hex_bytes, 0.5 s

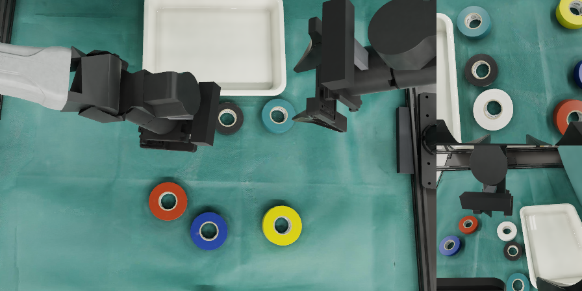R 143 547 173, -75 66 5, 7 1 100, 74. L -62 706 151, 45 89 -6, -13 0 -99, 47. Camera 797, 4 98 17, 100 -4 0

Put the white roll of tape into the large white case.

6405FF91395C6F06180378577D8A1180884B8045E5
